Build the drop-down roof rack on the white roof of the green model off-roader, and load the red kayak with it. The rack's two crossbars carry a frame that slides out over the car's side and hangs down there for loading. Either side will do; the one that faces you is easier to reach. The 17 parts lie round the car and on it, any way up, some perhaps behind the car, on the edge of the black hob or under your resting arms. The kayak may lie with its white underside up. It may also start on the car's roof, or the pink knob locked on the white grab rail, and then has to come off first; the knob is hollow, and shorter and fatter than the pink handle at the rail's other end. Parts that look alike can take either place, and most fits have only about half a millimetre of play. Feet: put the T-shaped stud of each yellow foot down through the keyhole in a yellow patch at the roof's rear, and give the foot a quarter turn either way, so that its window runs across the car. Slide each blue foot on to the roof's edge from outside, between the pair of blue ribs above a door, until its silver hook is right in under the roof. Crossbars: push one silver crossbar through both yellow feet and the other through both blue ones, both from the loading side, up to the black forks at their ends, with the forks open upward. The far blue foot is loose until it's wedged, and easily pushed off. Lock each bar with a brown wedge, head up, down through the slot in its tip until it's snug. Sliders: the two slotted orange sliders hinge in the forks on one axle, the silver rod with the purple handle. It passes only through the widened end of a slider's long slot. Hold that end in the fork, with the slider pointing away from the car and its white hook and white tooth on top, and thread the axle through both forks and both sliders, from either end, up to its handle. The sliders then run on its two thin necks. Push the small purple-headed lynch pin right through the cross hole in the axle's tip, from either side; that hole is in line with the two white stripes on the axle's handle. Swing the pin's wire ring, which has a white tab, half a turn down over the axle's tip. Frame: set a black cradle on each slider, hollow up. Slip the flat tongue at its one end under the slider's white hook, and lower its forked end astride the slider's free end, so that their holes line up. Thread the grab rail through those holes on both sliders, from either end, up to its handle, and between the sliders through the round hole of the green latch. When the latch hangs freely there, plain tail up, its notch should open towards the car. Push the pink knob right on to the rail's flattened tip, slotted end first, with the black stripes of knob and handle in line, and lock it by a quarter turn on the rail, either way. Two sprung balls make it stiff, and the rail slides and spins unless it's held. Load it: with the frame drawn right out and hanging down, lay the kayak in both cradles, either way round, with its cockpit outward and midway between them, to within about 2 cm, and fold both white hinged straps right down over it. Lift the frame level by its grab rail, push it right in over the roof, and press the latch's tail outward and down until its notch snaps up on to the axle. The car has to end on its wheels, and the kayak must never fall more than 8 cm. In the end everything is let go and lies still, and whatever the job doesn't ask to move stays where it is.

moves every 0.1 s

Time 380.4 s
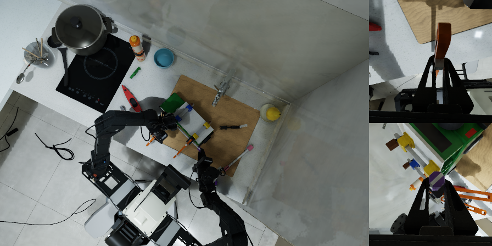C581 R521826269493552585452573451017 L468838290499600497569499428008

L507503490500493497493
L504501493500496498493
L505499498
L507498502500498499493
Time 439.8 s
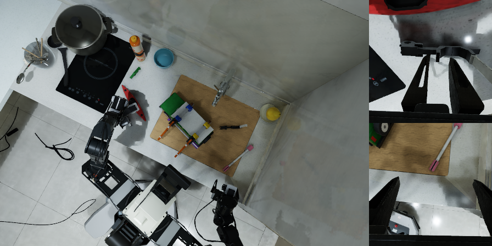C581 R550817228524571566593502464092 L422855317506597524547518414022

L500507500
L500507500
L500508501
L500507500
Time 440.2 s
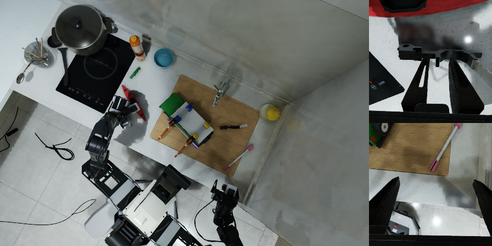C581 R550817228524571566593502464092 L422857317506597524547518413022

L499505499499499500478
L499503499499500500478
L499502499499500500492
hold
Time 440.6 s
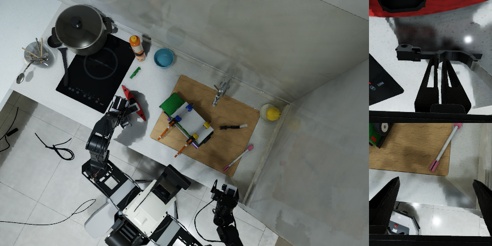C581 R550817228524571566593502464092 L422858317506597523547518413004

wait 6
R487503507499502505500 L500492499
R474505515499503511500 L500483498
R474506516498500510500 L500481501501499499496
R474507517498501510500 L506481500501495495496
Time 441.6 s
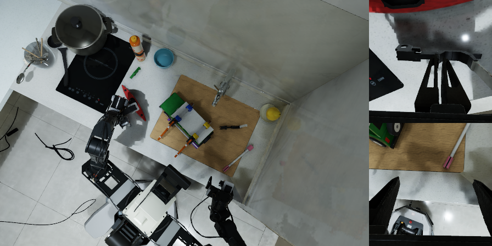C581 R543819232517574565590514459092 L422854316507598520549515414004

R470507519498503512500 L510482495499490493496
R471507517498502511500 L510484495499491494496
R471509517497502511500 L511487496500492493496
R469508519497503513500 L513490494499490492496
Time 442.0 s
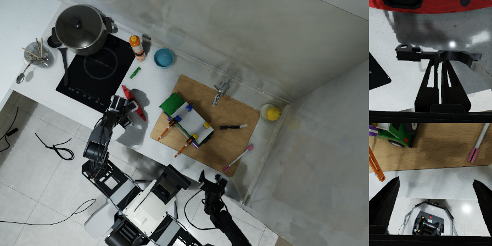C581 R532821239508578563583529453092 L426850313513597518562507422004

R471507518498501511500 L510491494499491494496
R470508518498501511500 L510492492498492494496
R468508519498503513500 L512492492498490492496
R471507517498502511500 L511492493498491493496
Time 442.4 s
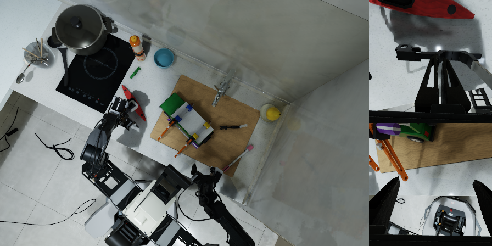C581 R521823246497579561575543449092 L430848310519597517573497432004

R471508517498502511500 L510492494499492493496
R468508519498503513500 L512492493498490492496
R471507517498502511500 L510493494499492494496
R471507517498503511500 L511492494499492494496
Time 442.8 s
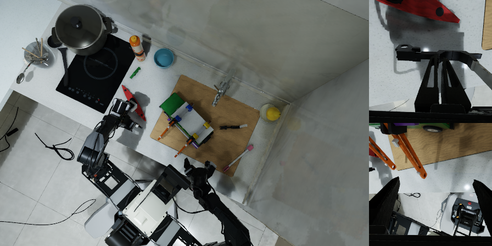C581 R511825252486579560564553444092 L433846307525596515581487443004

R468507519499504513500 L512492493499490492496
R471507517499502511500 L511492494499492493496
R470508517498502511500 L510492493499491493496
R468507519498504513500 L511492493499490492496
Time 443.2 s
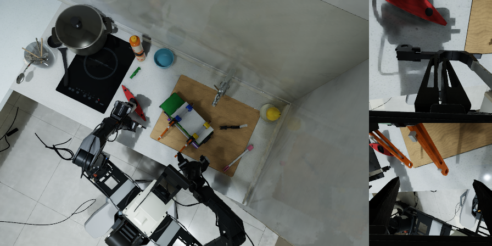C581 R500827259476576560550563440092 L437845304531594515588478457004

R471507517499503511500 L510492494500492493496
R471509516499502511500 L511492494499491493496
R468508519498503513500 L513491492498489491496
R474507515499502510500 L510492493499493493496
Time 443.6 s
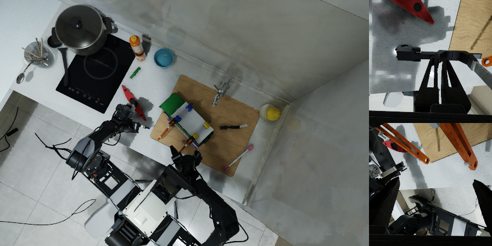C581 R490828265467573560536569437092 L441843302537591516590468471004

R486505507499500504500 L511491493499492493496
R495503502 L514490492498487490496
R498500501 L516489489498487489496
L515490488498487489496
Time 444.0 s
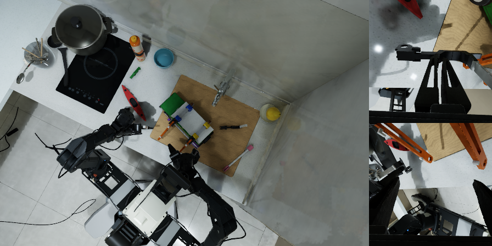C581 R487830267465572560533570436092 L446841298544588521590457492004

L516489488498487488496
L516489488497488488496
L517489487497488488496
L516489488497487488496
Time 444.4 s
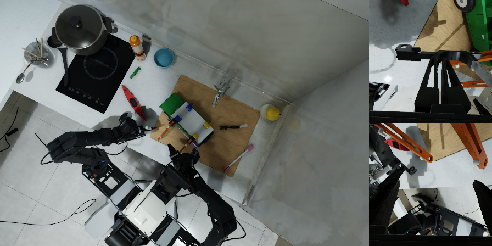C581 R487830267464572560533570436092 L451838295549583527584447511004

L517490486496488488496
L517490487496488488496
L517491486495488488496
L516492486495488489496
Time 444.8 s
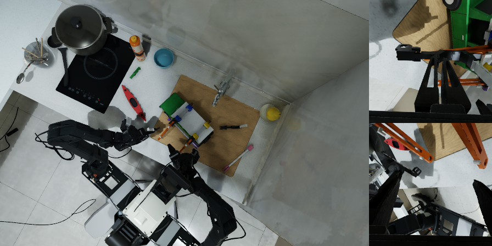C581 R487830267464572560533570436092 L457834290556575534567434534004

L510496490497494494496
L510497491498496495496
L509496494498491494496
L510495492497493494496
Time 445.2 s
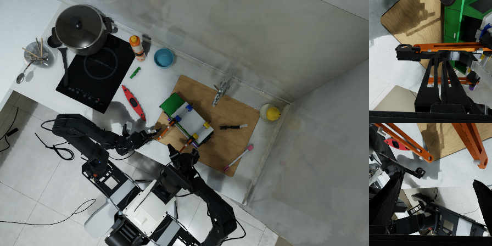C581 R487830267464572560533570436092 L461833287558572538558431543004

L507497494498496496496
L506499498499497497496
L507501501499497497496
L507503502498497497496
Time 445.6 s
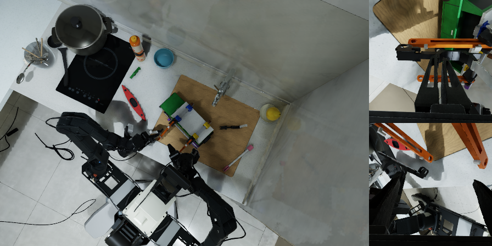C581 R487830267464572560533570436092 L463833286559571539554429546004

L506504503498496498496
L504503503499496499496
L502501501
hold
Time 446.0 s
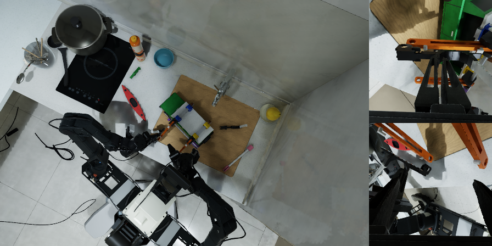C581 R487830267464572560533570436092 L465834286559571540552430549004

L500498501
L500498502
L500498502
hold
L501500502501500499496
L502501502502500500496
L502503502
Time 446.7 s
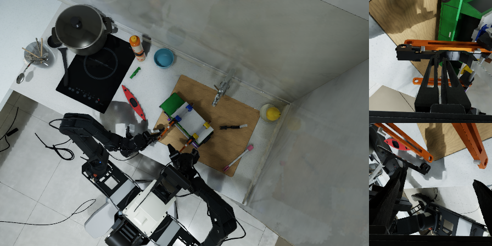C581 R487830267464572560533570436092 L466834287559569541550429549004

L502504502
L502503501
L503502500
L504501499
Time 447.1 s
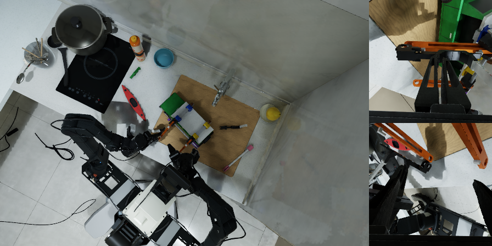C581 R487830267464572560533570436092 L466835287559570541551429549004

L504501498
L504501498502496502496
L504501497505493505496
L505502494505494506496
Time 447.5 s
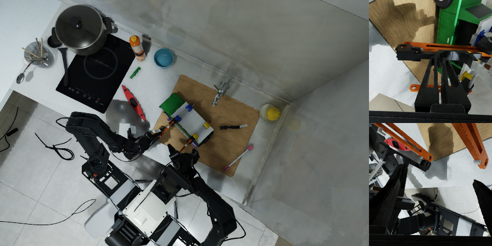C581 R487830267464572560533570436092 L467835287552569549548428550004

L505503494505495507496
L505503495506495507496
L506503495506494507496
L504503496503497505496
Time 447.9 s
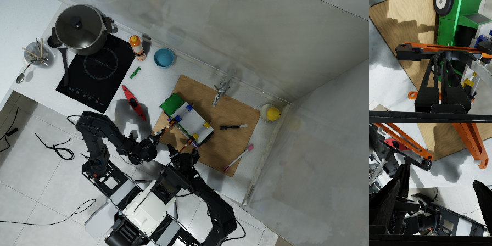C581 R487830267464572560533570436092 L468835286542569559549428550004

L503503497502501503496
hold
hold
hold
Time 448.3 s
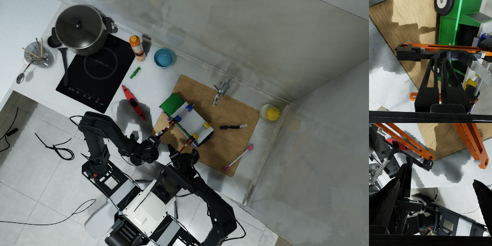C581 R487830267464572560533570436092 L469836286541569559550428549004

hold
L501502500502499502496
L502503501504497503496
L504504501500497504496
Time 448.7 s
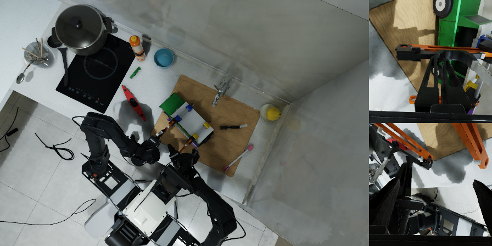C581 R487830267464572560533570436092 L469836286538569562550428548004

L505504500495499506496
L504501502496499504496
L502499502
hold
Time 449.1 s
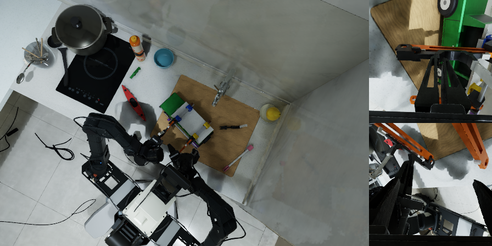C581 R487830267464572560533570436092 L470837286535572559553432551004

hold
hold
L501499502
L502497504
L503496504
